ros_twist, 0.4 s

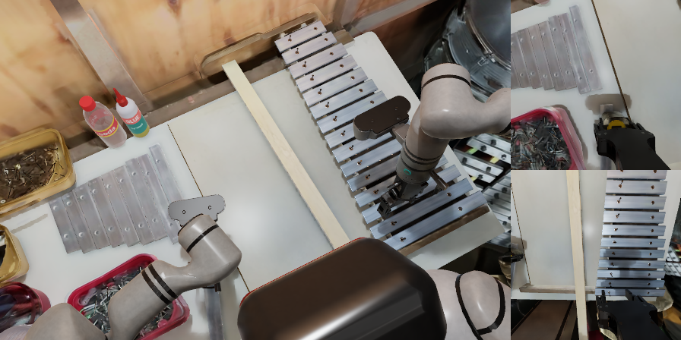R 145 -288 140, -25 -2 -97, 5 -100 0, 54. L 209 86 17, 0 7 -100, -28 -96 -6, 58. Camera 121 33 907, 26 -13 -96, -45 -90 0

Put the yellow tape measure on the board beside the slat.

right_twist: {linear: {x: 0.000, y: 0.000, z: 0.000}, angular: {x: 0.00, y: 0.00, z: 0.00}}
right_gripper: {position: 0.055}
left_twist: {linear: {x: -0.001, y: -0.004, z: 0.027}, angular: {x: 0.00, y: 0.00, z: 0.00}}
left_gripper: {position: 0.018}
